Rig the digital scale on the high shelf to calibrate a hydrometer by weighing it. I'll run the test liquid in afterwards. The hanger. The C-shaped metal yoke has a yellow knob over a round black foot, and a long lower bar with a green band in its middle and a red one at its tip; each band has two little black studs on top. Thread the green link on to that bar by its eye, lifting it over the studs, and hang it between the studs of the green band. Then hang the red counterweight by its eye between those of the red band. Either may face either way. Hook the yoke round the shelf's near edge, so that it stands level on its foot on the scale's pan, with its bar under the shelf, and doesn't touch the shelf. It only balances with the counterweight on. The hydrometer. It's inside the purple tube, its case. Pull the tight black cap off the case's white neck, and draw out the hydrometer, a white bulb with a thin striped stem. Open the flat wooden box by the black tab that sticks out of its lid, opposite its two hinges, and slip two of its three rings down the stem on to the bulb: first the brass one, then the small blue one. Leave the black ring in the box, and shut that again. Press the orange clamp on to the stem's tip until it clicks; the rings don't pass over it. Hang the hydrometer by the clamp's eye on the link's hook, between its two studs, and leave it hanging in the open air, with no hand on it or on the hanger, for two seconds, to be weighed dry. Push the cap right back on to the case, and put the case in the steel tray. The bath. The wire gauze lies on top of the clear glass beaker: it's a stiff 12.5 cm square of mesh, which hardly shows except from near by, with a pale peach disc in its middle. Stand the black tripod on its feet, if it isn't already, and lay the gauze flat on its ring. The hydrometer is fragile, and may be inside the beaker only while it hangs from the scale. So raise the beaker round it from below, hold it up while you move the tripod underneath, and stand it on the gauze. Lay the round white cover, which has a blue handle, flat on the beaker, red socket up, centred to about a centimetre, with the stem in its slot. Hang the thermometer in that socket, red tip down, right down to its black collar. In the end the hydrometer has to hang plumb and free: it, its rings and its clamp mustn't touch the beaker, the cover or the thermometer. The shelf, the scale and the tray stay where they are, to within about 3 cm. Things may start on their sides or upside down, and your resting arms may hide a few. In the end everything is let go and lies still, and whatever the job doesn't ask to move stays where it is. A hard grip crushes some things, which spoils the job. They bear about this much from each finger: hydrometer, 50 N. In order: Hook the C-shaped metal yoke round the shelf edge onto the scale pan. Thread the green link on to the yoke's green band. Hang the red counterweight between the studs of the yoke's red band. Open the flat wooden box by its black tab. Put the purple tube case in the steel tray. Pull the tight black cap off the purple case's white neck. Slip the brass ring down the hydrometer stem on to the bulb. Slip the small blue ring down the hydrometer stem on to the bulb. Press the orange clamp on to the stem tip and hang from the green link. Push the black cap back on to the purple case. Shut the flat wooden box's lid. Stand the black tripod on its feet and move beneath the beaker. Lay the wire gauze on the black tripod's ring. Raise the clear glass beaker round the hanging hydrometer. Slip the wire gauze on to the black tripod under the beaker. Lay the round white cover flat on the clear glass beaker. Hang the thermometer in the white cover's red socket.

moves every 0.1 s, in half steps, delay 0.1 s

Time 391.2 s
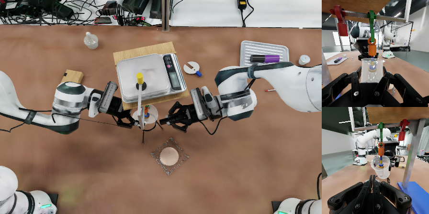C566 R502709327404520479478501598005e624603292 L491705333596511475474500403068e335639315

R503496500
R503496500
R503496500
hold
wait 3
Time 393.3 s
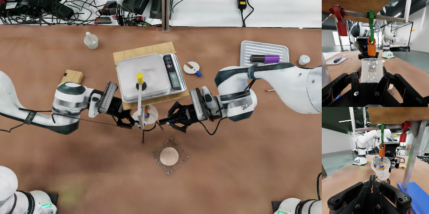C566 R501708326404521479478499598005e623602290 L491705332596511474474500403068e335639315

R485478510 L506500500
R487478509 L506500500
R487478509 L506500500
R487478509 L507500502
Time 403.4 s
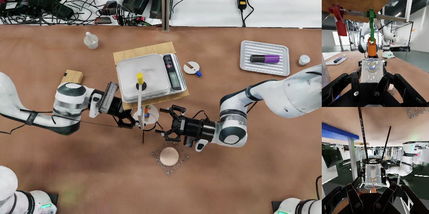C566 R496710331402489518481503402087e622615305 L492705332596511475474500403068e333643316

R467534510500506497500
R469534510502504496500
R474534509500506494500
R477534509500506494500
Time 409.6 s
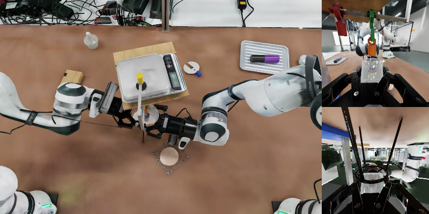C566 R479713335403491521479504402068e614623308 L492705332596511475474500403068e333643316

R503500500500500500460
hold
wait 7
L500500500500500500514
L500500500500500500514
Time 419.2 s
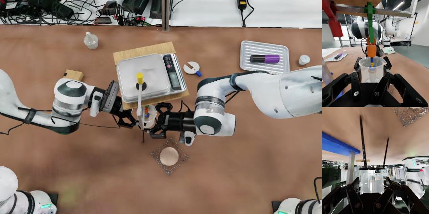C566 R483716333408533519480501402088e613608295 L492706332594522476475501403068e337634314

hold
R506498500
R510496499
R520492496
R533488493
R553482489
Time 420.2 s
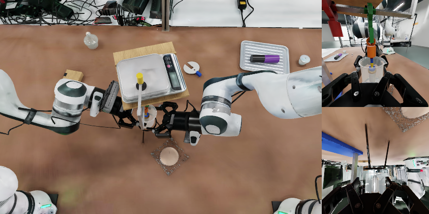C566 R490715334408534521478502402088e617606293 L493706332595522476475500403068e337635315

R574476458513478497500
R557490456522470495500 L497500500498500494490
R543502455526464494500 L496500501499500493490
R535510457530460492500 L496502501499500493490
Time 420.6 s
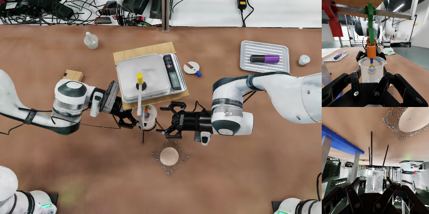C566 R498714332407534516487511401088e620601288 L493705332595521475475499403068e337636315

R530514461535458491500 L494502502499500493490
R530516464537458494500 L494504502502500493490
R530518464537458494500 L494504502502500493490
R530522464537458494500 L494504502502502493490
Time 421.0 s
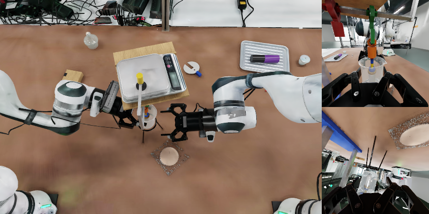C566 R501716328407536505505528404088e621600287 L493705332595518476476498403068e336638315

R529524463539456493500 L494504502503502492490
R527526461539456496500 L496504501503502492490
R524528461539456496500 L496502501503502492490
R526530460539456496490 L494502502502502490490
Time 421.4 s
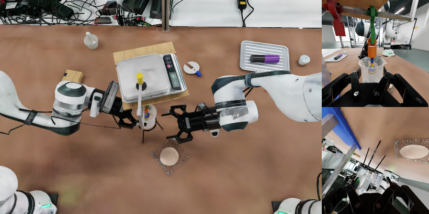C566 R504719326408538496523547415088e621601288 L493705332596517476476498403068e335639315

R525532458537456494490 L494502502502502490490
R523530459536456496483 L494502502505502490490
R523530459536456496492 L494502502505502490490
R523528462537456497488 L496500501505502493490
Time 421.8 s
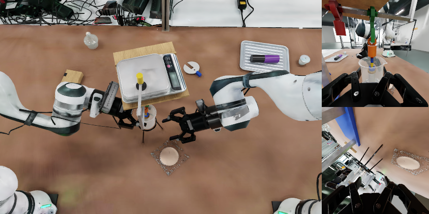C566 R506722323410542488537560429078e621601289 L493705332596516476476497403068e334641316

R524530464537458497495 L496502501505502493490
R524528464537458497495 L496502501503502495490
R525530465537456497500 L494502502505502496490
R525530465539456496500 L494502502505502496490
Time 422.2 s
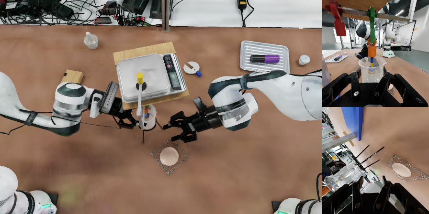C566 R509725320413546480550574454065e621602289 L493705332596514476476498403068e334642316

R527530467539456496500 L494502502505502496490
R527530469539458496500 L496502501505502496490
R528530471539458496500 L496502501505502496490
R529532473540458495500 L496502501505502496490
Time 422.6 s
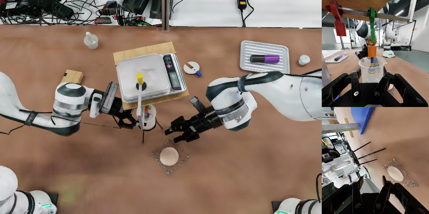C566 R511728317417550474555580476065e620602289 L493705332596514476476498403068e334642316

R530532474539458493500 L496502501
R530532474539458493500 L496504501
R530530474539458493500 L496504501
R530528477539458493500 L496504501
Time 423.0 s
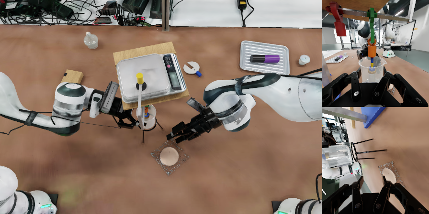C566 R513731315423556470557582507065e619602289 L493705332596514476476499403068e334642316

R532528478539458493500 L497502500
R532526478540458492500
R533526480540458492500
R533524480540458492500
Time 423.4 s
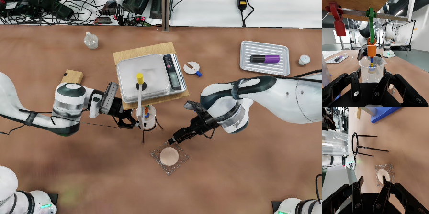C566 R515734313428562468553578533065e618602288 L492705332596514476476499403068e334642316

R536522480539460493500
R533516483529470494500
R534516484530468492500
R535516483532466491500
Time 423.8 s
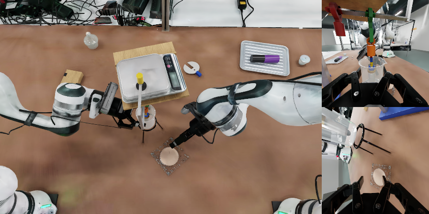C566 R516737312433567468546571554065e617602288 L492705332596513476476500403068e333642316

R537516484536460490500
R535516483539458490500
R532510486531468490500
R528504487519480492500
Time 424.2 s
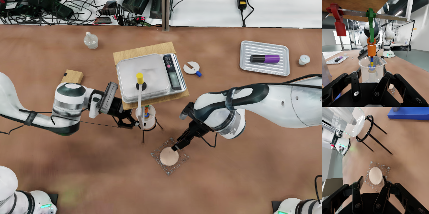C566 R518740312439573469536561571065e616602287 L492705332596513476476500403068e333642316

R528498489511488491500
R529496491508492491500
R529496491505494490500
R529496491505494490500
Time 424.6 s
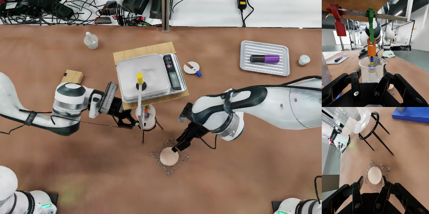C566 R518740311440574469533557575065e615602287 L492705332596513476476500403068e333642316

R529498491505494490500
R528498489505494490500
R528498489505494490500
R528496489505494490500
R528496489503494492500
R528496489503496492500
R528496489503496492500
R531500490513486491500
R533504490523476491500
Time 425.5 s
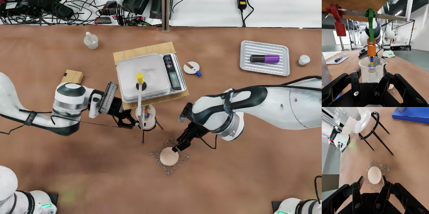C566 R518740312441574469532557576065e615602287 L492705332596513476475501403068e333642316

R535508489531468490500
R535508486533464490500
R534506487535462489500
R535506489535460489500
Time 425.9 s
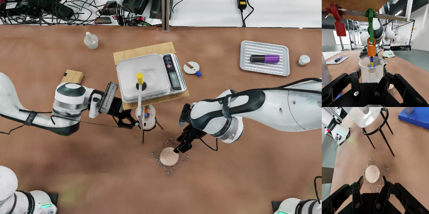C566 R519742311445578472522547586065e614602286 L492705332596513476475501403068e333642316

R535504491535460489500
R535504494535462489500
R536504496534462487500
R534504497534462487500
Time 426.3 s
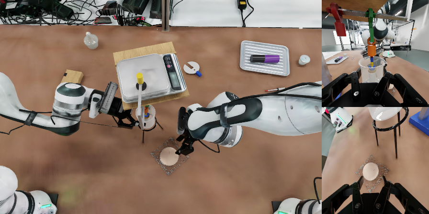C566 R520744311451583474509534594065e613601285 L492705332596513476475501403068e333642316

R533504496534460487500
R531502497534460487500
R530502498534460487500
R528500499534460487500
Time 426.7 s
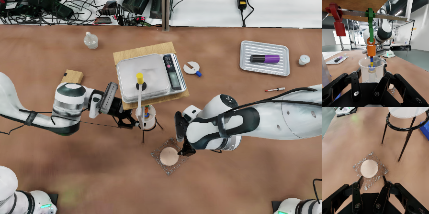C566 R522746312458589479490518598065e611601283 L492705332596513476475501403068e334642316

R527500501532460486500
R527498501531460487500
R525498502531460487500
R524496503531460487500
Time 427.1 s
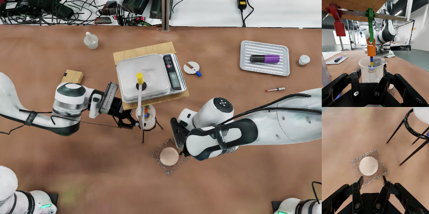C566 R522748313465593485472505596065e608601281 L492705332596513476475501403068e334642316

R524496503530460485500
R521496503530460485500
R518494503528462484500
R514494504527464485500
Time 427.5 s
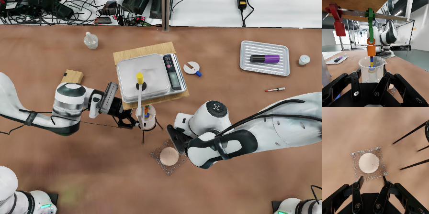C566 R523749314472595490455496589065e606601279 L492705332596513476475501403068e334642316

R510492505527464485500
R505492506527464485500
R501490510524464485500
R498490513524464485500
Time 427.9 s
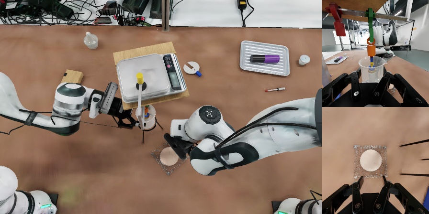C566 R523750315480598498435488575065e602601276 L492705332596513476475501403068e334642316

R496492514523464483500
R496494514521464482500
R496498514520466480500
R495500515519466479500
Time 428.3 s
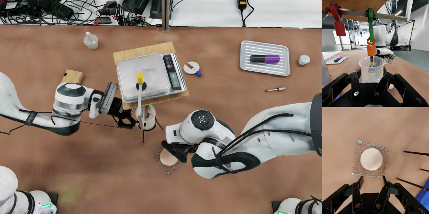C566 R522750316484599505422485560065e600602273 L492705332596513476475500403068e334642316

R491504518519466479500
R490508519519466479500
R490510522517466480500
R490510522516466479500
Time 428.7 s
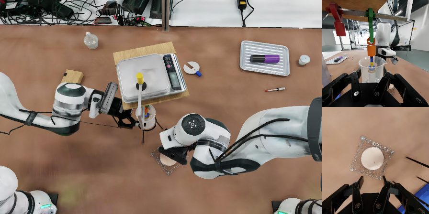C566 R519749318491599511410487542065e597602271 L492705332596513476475500403068e334642316

R491510523514466480500
R491508526514468480500
R494508526513470481500
R495506525514474483500
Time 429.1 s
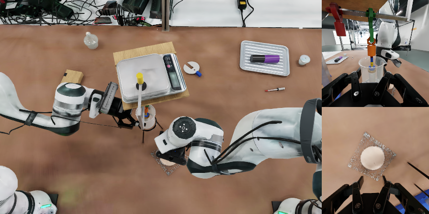C566 R517750319496599515404492527065e594604271 L492705332596513476475500403068e334642316

R497506524513478484500
R500506521512480487500
R500504518511484488500
R503504519509486489500
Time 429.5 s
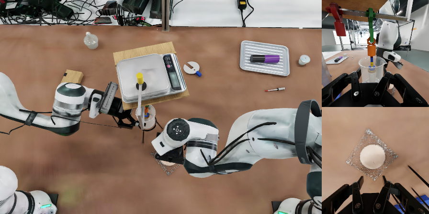C566 R515751321499598518401496516065e592605271 L492705332596513476475500403068e334642316

R506502516508490491500
R506502516508492491500
R507502515508494491500
R507502515508496494500
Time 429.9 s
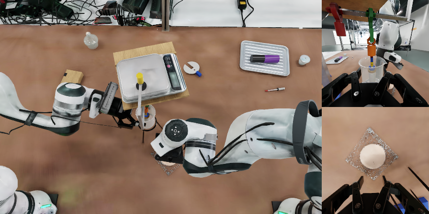C566 R515751321500598519401497513065e592606271 L492705332596513476475500403068e334642316

R507502515508496494500
R509500513508496494500
R509500513508496494500
R509500513508498494500
R509500513506498495500
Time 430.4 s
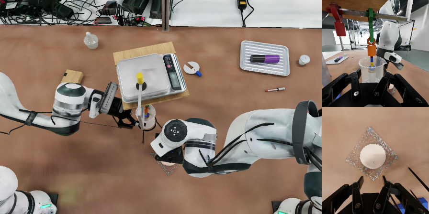C566 R515751321500598519401498512065e592606271 L492705332596513476475500403068e334642316

R509500513506498495500
R509500513506498495500
R509500513506498495500
R509500513506498495500
R508500512506498495500
R504502507505500496500
hold
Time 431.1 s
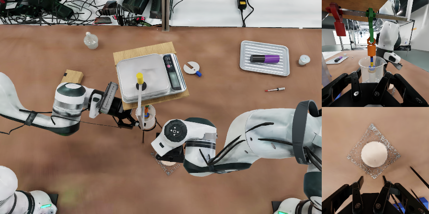C566 R516751323502598521400500510065e592606271 L492705332596513476475500403068e334642316

hold
hold
hold
hold
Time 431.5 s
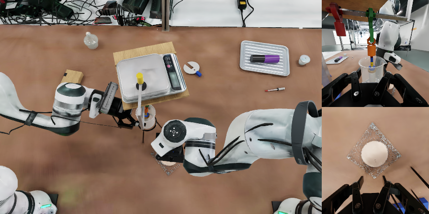C566 R516751323502598522400500509065e591606271 L492705332596513476475500403068e334642316

hold
hold
hold
hold
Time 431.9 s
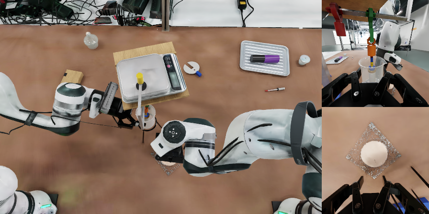C566 R516751323503597522401500511065e591607271 L492705332596513476475500403068e334642316

hold
R500500500
R500504500
R498510501
R497516503
R495520504
R493522504
R493522504
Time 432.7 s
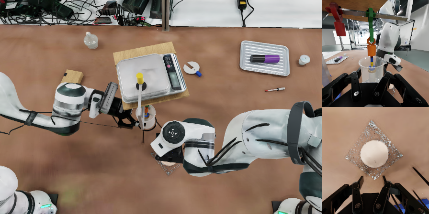C566 R516753323503597522401501511065e590607272 L492706332596513476475500403068e334642316

R491520502
R490518501
R490514498
R491512492
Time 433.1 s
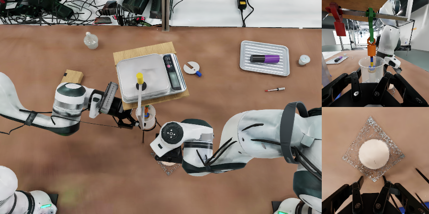C566 R516755323504597522401502511065e588609272 L492706332596513476475500403068e334642316

R493514485
R493514477
R494514471
R496514464
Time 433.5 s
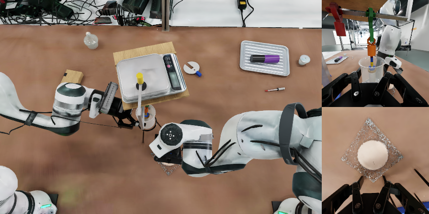C566 R515755323504597523401501511066e588609272 L492706332596513476475500403068e334642316

R498512460
R501512457
R501514452
R502514443
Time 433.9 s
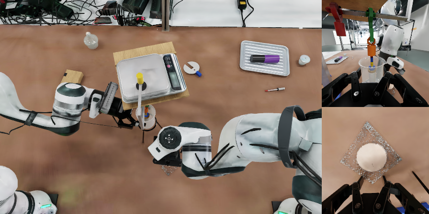C566 R514755321504597524401501511066e587609271 L492706332596513476475500403068e334642316

R501514436
R503514429494500502500
R502514422494500502500
R502514419493502504500
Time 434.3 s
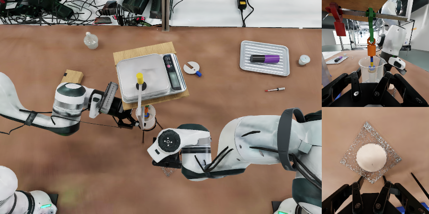C566 R513755320504597525401501510066e587609270 L492706332596513476475500403068e334642316

R500500500500500500500
R500500500
hold
hold
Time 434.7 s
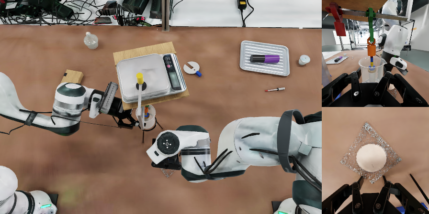C566 R513755319504596526401501510066e587609269 L492706332596513476475500403068e334642316

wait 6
R502500499
R500502494496500501500
R502502490494500502500
R500502484493500504500
R500502479491500502500
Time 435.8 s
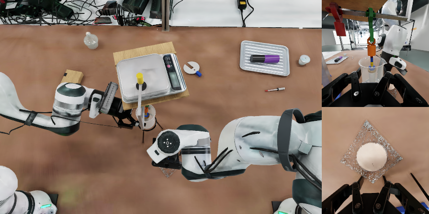C566 R513755320504597526401501511066e587609270 L492706332596513476475500403068e334642316

R499502472491500502500
R500502466493498504500
R500502460493500504500
R499502453494500502500
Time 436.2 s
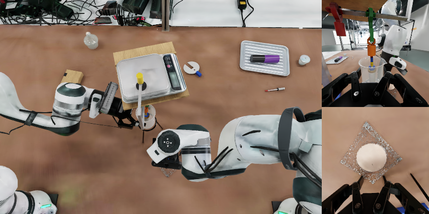C566 R513755319504597525401501511066e587609270 L492706332596513476475500403068e334642316

R499502446494500502500
R498502439494500502500
R498502430494500502500
R499502425494500502500
R501502421494500502500
R502504419493502501500
